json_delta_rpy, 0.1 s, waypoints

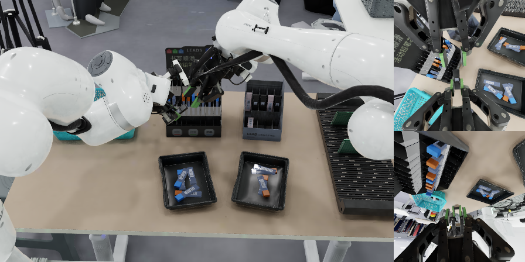R 588 94 181, -10 53 -84, -85 -49 -21, 33. L 566 146 144, 44 -43 -79, -85 -48 -21, 15. Camera -405 53 968, 74 2 -68, 3 -100 0

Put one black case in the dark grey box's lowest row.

{"right": {"position": {"x": -4.0, "y": 7.9, "z": -9.9}, "rotation": {"roll": -0.3, "pitch": -0.5, "yaw": 0.3}}, "left": {"position": {"x": 0.4, "y": -0.2, "z": -0.1}, "rotation": {"roll": 0.1, "pitch": 0.5, "yaw": 0.4}, "grip": 0.00}}
